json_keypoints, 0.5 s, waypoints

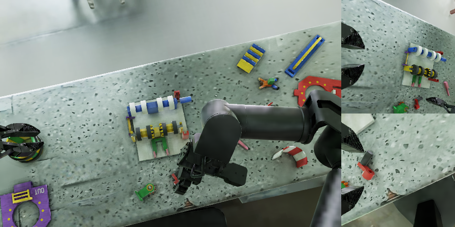R 259 -63 58, -4 21 -98, -90 41 13, 59. L 401 301 212, 14 -56 -82, -97 -25 0, 26. Camera 148 -13 1018, 31 -5 -95, -17 -99 0
{"right": {"points": [264.3, -88.6, 175.5, 294.6, -79.3, 53.2, 223.4, -46.8, 63.5]}, "left": {"points": [383.6, 367.4, 309.8, 378.3, 294.9, 211.6, 422.9, 306.4, 211.5]}}

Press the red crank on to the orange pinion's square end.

{"right": {"points": [278.9, -121.3, 165.2, 304.0, -67.5, 53.5, 225.0, -77.1, 59.6]}, "left": {"points": [383.6, 367.3, 309.7, 377.7, 294.7, 211.5, 423.5, 306.5, 211.3]}}
